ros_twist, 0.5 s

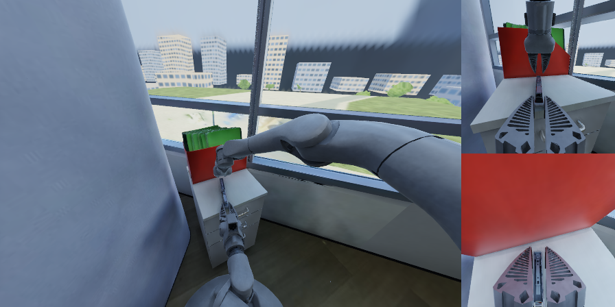R 700 80 50, 55 10 -83, 17 -98 0, 33. L 498 45 14, 96 18 -20, 18 -98 0, 26. Base. Camera 50 25 637, 84 0 -54, 0 -100 1

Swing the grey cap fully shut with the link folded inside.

right_twist: {linear: {x: 0.012, y: 0.003, z: -0.030}, angular: {x: 0.00, y: 0.00, z: 0.00}}
right_gripper: {position: 0.034}
left_twist: {linear: {x: 0.000, y: 0.000, z: 0.000}, angular: {x: 0.00, y: 0.00, z: 0.00}}
left_gripper: {position: 0.015}
cmd_vel: {linear: {x: 0.000, y: 0.000}, angular: {z: 0.000}}
